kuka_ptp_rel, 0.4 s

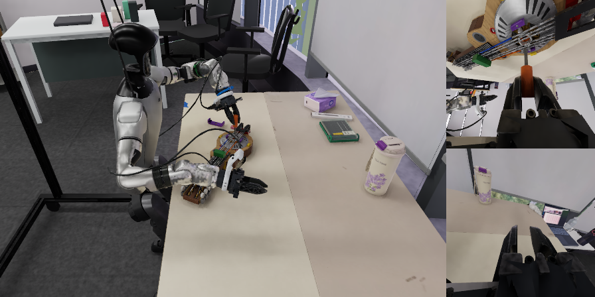R joints -9 -64 -5 -9 50 22 -15, 376 -322 166, 97 -16 -16, -12 -96 25, 21. L joints -66 60 -34 -14 107 -71 14, 320 72 137, 37 -52 -77, 81 58 0, 18. Camera 257 -963 768, 1 81 -59, 100 -2 0

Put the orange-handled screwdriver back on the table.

R: GRIP(20.6)
L: PTP_REL {A1 9.57, A2 -1.28, A3 11.07, A4 -2.31, A5 -16.15, A6 1.12, A7 -16.62}
L: GRIP(2.6)
